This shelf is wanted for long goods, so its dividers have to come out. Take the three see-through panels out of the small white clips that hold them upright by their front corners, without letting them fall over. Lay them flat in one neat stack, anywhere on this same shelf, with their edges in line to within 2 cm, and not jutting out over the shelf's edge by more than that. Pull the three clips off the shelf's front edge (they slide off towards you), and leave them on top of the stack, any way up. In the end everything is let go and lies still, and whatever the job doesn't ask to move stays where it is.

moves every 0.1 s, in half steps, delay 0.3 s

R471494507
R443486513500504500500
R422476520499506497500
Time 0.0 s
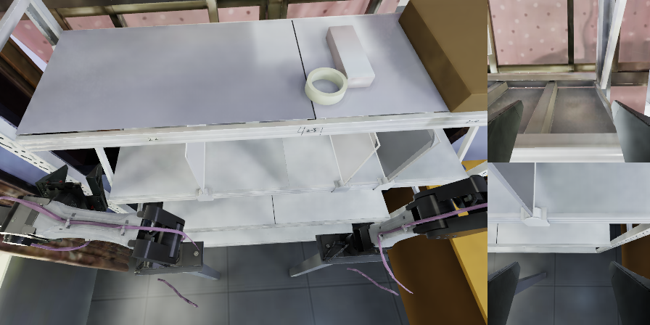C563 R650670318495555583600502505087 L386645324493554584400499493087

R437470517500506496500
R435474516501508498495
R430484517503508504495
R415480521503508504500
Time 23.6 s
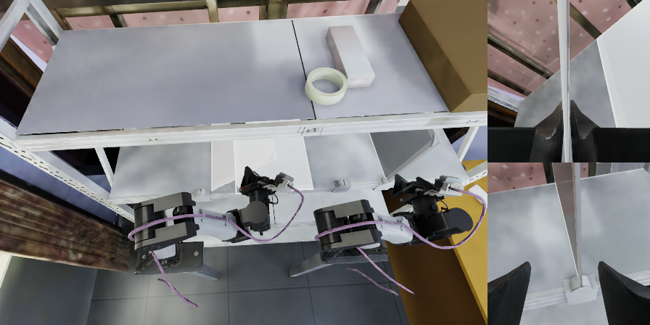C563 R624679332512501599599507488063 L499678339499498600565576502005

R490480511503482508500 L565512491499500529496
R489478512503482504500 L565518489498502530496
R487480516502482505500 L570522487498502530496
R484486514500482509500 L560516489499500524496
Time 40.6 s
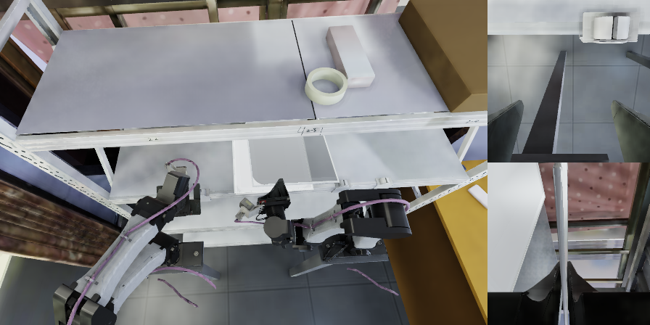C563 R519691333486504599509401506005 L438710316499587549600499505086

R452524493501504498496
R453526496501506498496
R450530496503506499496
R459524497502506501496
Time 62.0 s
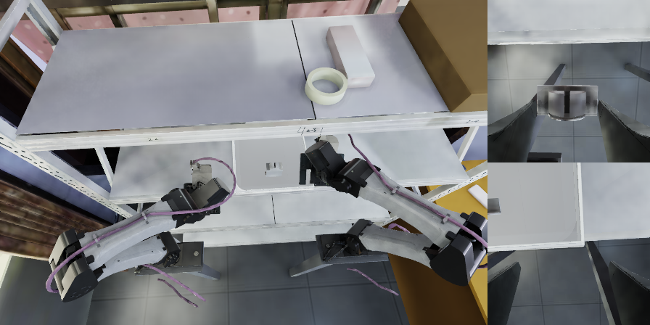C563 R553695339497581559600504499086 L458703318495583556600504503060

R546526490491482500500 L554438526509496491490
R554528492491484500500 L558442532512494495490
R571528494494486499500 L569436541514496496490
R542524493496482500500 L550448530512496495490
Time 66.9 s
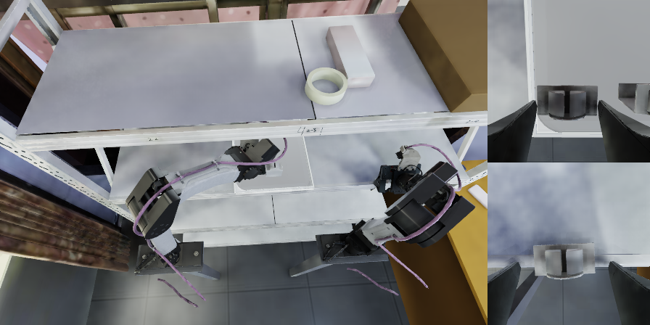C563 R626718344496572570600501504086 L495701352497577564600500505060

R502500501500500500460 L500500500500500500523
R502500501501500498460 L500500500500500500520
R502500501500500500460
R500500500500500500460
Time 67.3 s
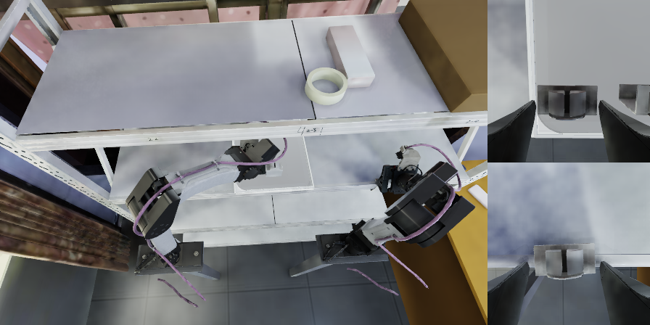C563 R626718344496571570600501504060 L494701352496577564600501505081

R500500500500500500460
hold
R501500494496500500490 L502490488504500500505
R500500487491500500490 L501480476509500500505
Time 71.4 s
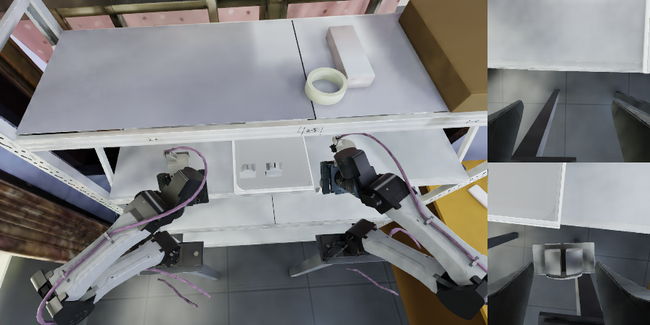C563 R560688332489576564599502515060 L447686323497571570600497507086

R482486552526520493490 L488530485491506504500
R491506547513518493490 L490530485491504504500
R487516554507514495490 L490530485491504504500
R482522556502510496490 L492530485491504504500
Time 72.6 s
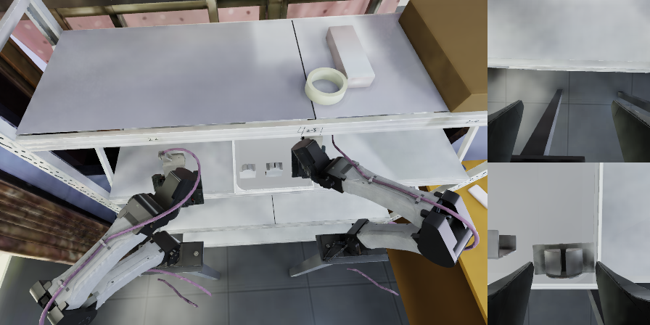C563 R543699351497573568600499505060 L444686322496571570600498507086

R500488525498502499490 L498530487492504503500
R501484523 L498520490495504502500
R503488520 L500510496
R504494518502500496490 L499504497
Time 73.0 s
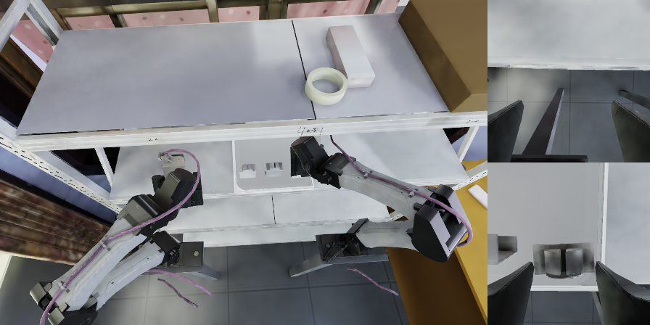C563 R543701352496576565600500505060 L443688322497572569600499506086

R504494518
R505494516
R506494514
R506494514
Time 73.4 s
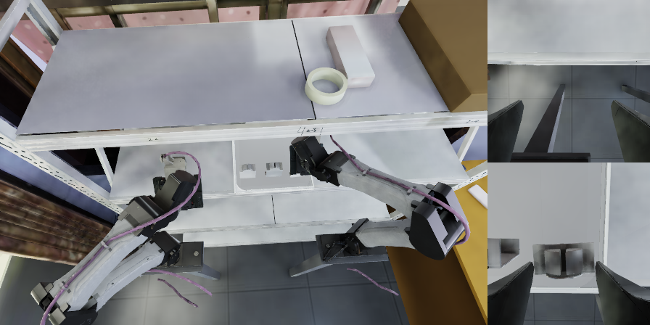C563 R542701353496576564600501505060 L443690321497574568600499505086

R506494514
R506494514
R506494510
R507494508
R506494505
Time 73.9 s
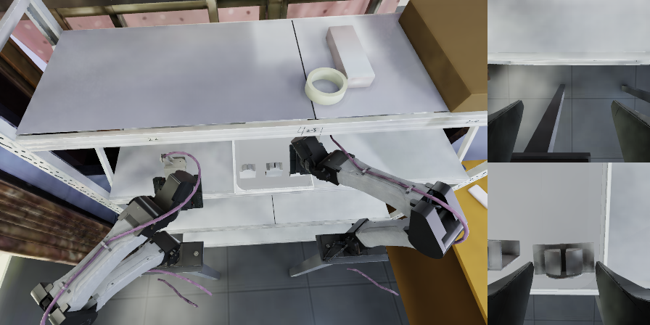C563 R542701354496577564600501505060 L443690321497574568600499505086

R506494505
R504494505
R504494505
R503494504
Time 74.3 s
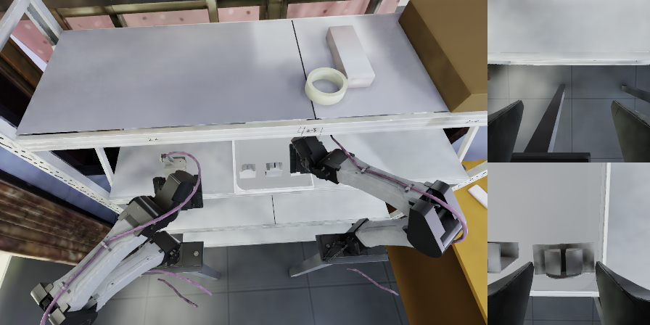C563 R542701354496577564600500506060 L443690321497574568600499505086

R501496503
R499496502
R497496501
R497496501
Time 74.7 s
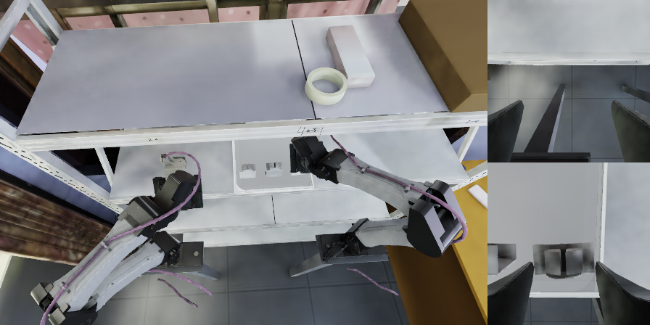C563 R543701355497576565600499505060 L443690321497574568600499505086

R497496501
R497496501
R497496501
R497496501
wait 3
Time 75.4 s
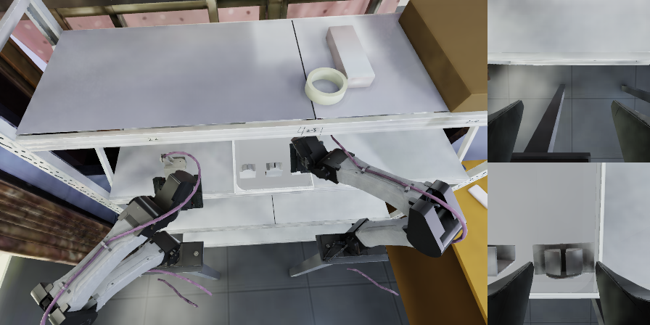C563 R543700355498576565600499505060 L443690321497574568600499505086

hold
R498500499499500502523
R498500499499500502523
R498500499499500502520
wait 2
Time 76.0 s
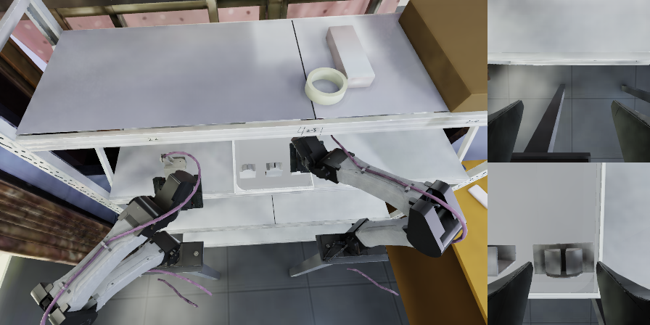C563 R543700355498576565600499505081 L443690321497574568600499505086

hold
hold
R500490487504500502505
R501480476506500501505
R503466452511502501500
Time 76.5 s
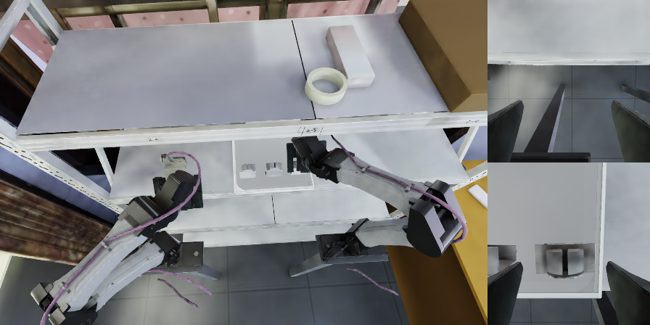C563 R543700355497576565600499505082 L443690321497574568600499505086

R506462433513502500500
R508478450512504499500
R515494445508508497500
R522512428502508492500
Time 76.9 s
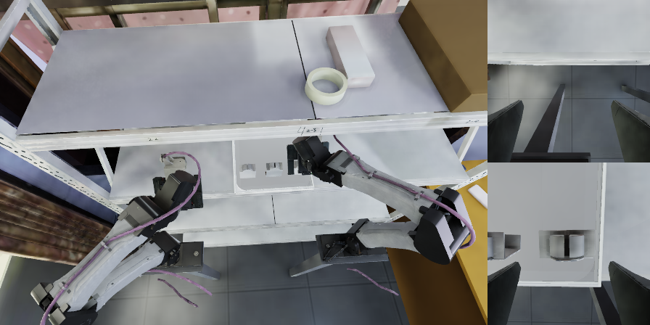C563 R542695350495575566600500507086 L443690321497574568600499505086

R518514431501506494500
R540506453502508501500
R566506465497508501500
R585510468494504499500
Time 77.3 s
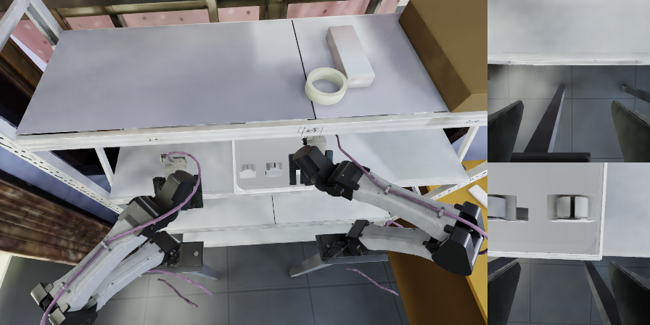C563 R542690338494573568600501509086 L443690321497574568600499505086

R587512476491498500500
R560522480491492495500
R559528479489488492500
R568530479487486491500
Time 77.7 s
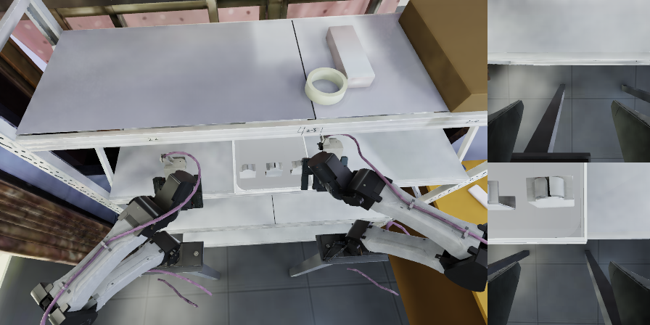C563 R554687334494572569600506502086 L443690321497574568600499505086

R559534479487488491500
R556528480490484493500
R562528481490484493500
R549532480489484492500
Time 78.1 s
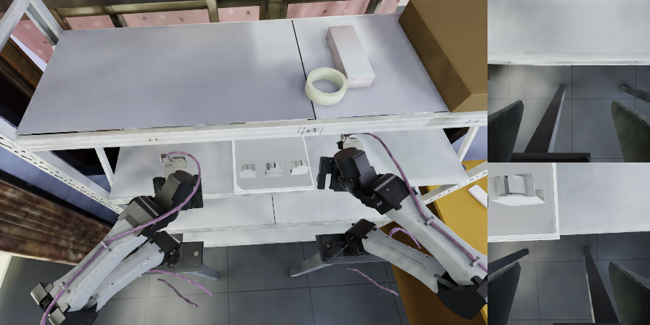C563 R565686333495572569600507500086 L443690321497574568600499505086

R542530481491480491500
R546532481490480493500
R536530483492482494500
R528530485494480495500
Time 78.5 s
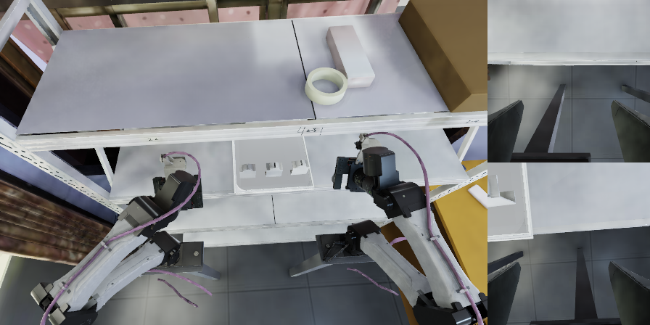C563 R576685333497573568600505499086 L443690321497574568600499505086

R524530485494480495500
R529530484494484495500
R514530487495482497500
R508528489496482500500
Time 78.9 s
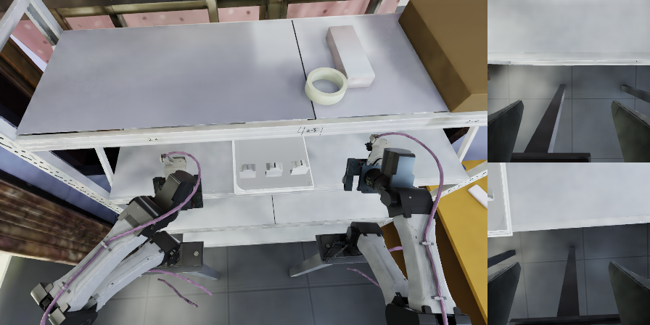C563 R585685331500573569600502497086 L443690321497574568600499505086

R507528490496484500500
R506528492495486502500
R504530493495488502500
R502530492495488502500
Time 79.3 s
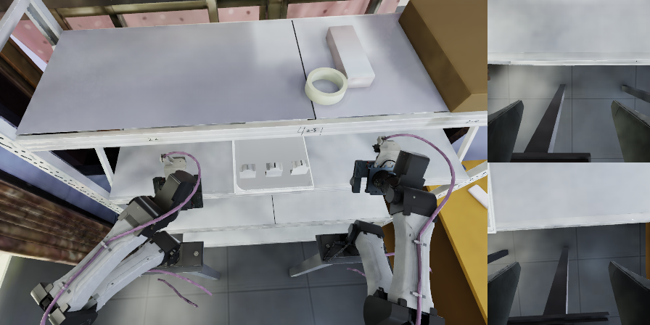C563 R590685330501572569600500499086 L443690321497574568600499505086

R503530490494490503500
R505532491494490503500
R498532495494490503500
R491530495493488505500
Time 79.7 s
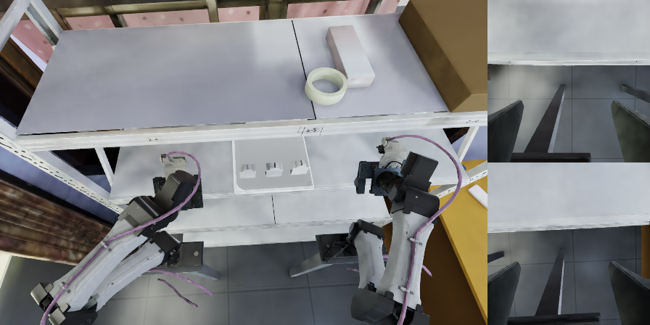C563 R593685330501571570600498500086 L443690321497574568600499505086

R488530496493490505500
R489530494493492505500
R489530494493494505500
R489530494493494505500
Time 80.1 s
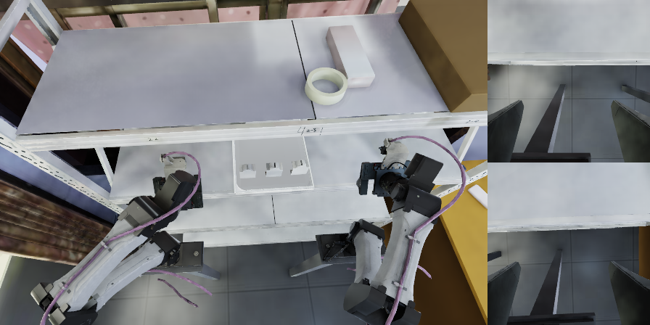C563 R594685330501571570600497502086 L443690321497574568600499505086

R491524495495496506500
R495514497
R498506499
hold
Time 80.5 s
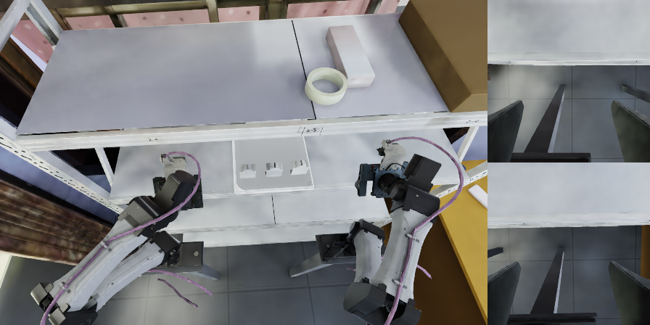C563 R593688329498573568600499504086 L443690321497574568600499505086

hold
hold
hold
hold
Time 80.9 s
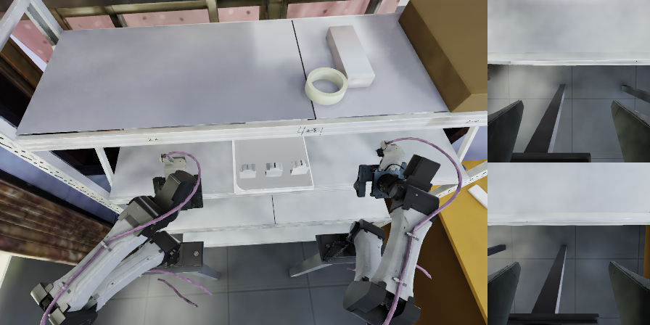C563 R593689329496573568600500505086 L443690321497574568600499505086

hold
hold
hold
hold
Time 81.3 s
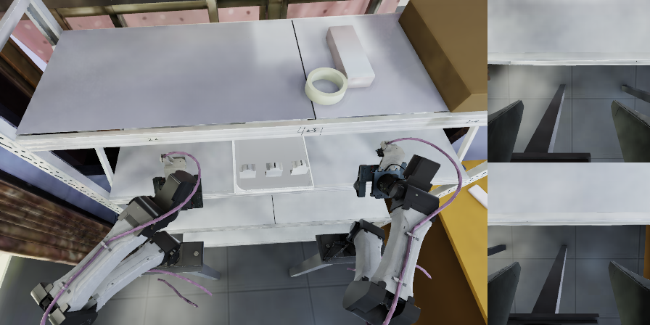C563 R593689329497573568600501504086 L443690321497574568600499505086

hold
hold
hold
hold
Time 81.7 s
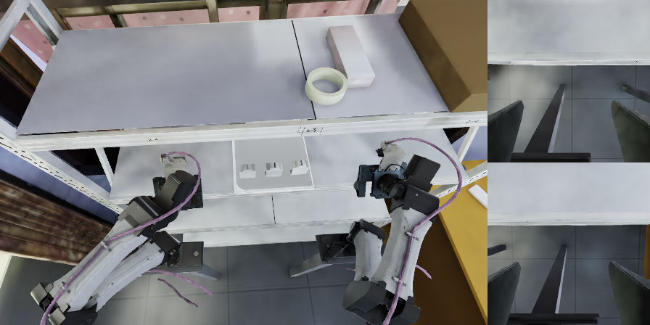C563 R593689329497573568600501504086 L443690321497574568600499505086

hold
hold
hold
hold
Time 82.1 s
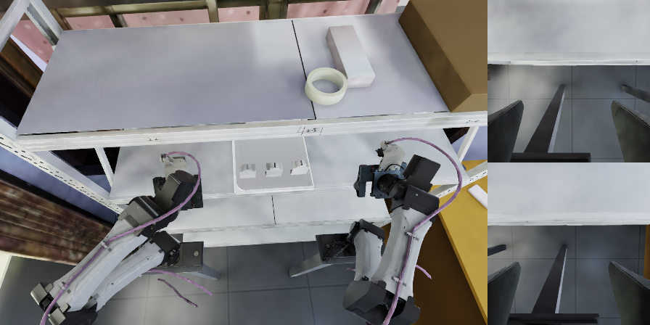C563 R593689329497573568600501504086 L443690321497574568600499505086

done
